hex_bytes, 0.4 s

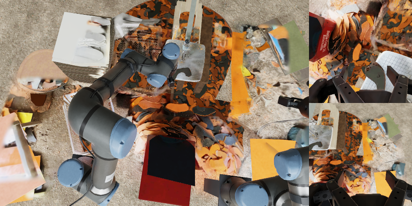R 518 836 249, 7 88 46, 99 -1 -14, 87. L 74 1202 485, 0 100 0, -23 0 97, 81. Camera 1258, 0 96 27, 100 0 0

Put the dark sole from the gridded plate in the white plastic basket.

8008008008008008000186C38AB8D98028027C110F
